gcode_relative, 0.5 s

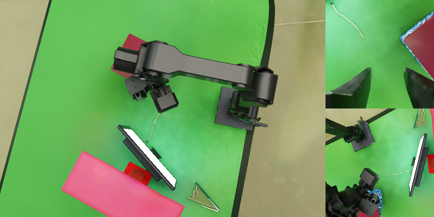R 304 14 197, 3 10 -99, 58 -81 -7, 34. Camera 253 146 1005, 2 -9 -100, -98 -21 0

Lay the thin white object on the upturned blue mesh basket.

G91 G1 X-6.9 Y9.3 Z-0.5 A-1.0 B3.5 C-37.3 S33.7
